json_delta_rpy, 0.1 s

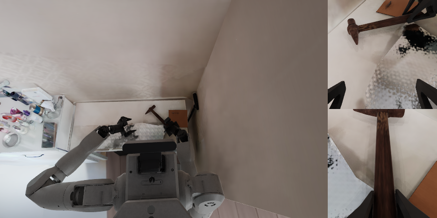R 431 -75 28, 60 51 -62, 65 -76 1, 27. L 420 167 78, 33 -80 -50, -93 -38 0, 89. Camera 42 -43 1343, 36 -1 -93, -4 -100 0

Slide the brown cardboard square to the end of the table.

{"right": {"position": {"x": -0.3, "y": -0.4, "z": -3.4}, "rotation": {"roll": -0.1, "pitch": 0.0, "yaw": 0.1}, "grip": 0.00}, "left": {"position": {"x": -0.3, "y": 0.4, "z": -0.2}, "grip": 1.00}}
